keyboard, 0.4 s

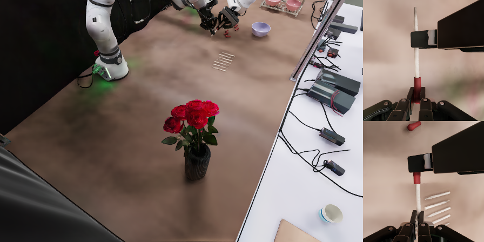R 206 750 1220, 47 84 -26, 73 -54 -42, 5. L 253 754 1288, -51 83 21, -72 -55 42, 12. Camera 869, 0 83 56, 100 0 0

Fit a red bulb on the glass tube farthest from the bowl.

R> s1 x5 L> a9 f1 s15 x12
